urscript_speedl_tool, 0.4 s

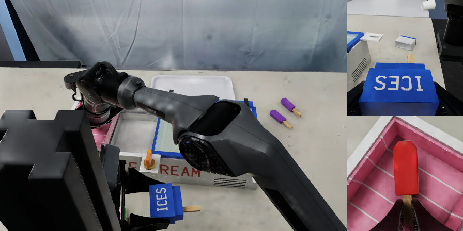R -192 521 559, -25 86 44, 87 0 49, 8. L -24 464 293, 96 27 11, 10 4 -99, 63. Camera 592, 0 66 75, 100 0 0

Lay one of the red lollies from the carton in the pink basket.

speedl(in_tool([0.000, 0.000, 0.002, 0.00, 0.00, 0.00]), a=5) # right
rq_move(196) # right
speedl(in_tool([0.000, 0.000, 0.000, 0.00, 0.00, 0.00]), a=5) # left
rq_move(197) # left
